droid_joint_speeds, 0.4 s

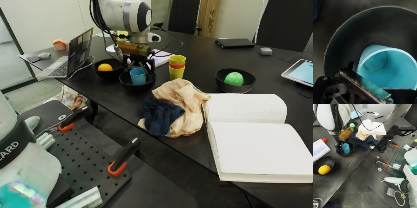R joints 2 39 17 -118 -16 151 10, 515 214 53, -8 5 -100, -35 93 7, 89. Camera 47 -307 419, 60 53 -60, 65 -76 -2

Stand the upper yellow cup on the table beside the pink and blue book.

[0.00, -0.04, 0.01, -0.01, 0.03, -0.03, -0.02, 0.00]
